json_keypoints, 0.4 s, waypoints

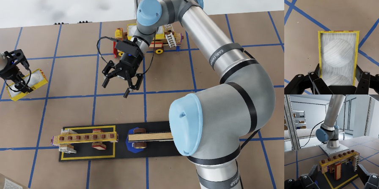R 471 103 202, -85 49 -20, 50 87 1, 88. L 595 542 68, 0 0 -100, -83 -55 0, 77. Camera 197 -27 807, 40 4 -92, -3 -100 -6
{"right": {"points": [573.3, 44.9, 226.7, 444.6, 56.5, 202.1, 497.9, 149.9, 202.7]}, "left": {"points": [595.6, 542.1, 188.4, 555.0, 514.9, 68.5, 635.9, 568.8, 68.3]}}

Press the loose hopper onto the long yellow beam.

{"right": {"points": [573.3, 44.9, 226.4, 444.7, 56.6, 202.0, 497.9, 149.9, 202.5]}, "left": {"points": [545.1, 426.5, 244.0, 519.5, 414.1, 124.0, 570.8, 438.6, 124.0]}}
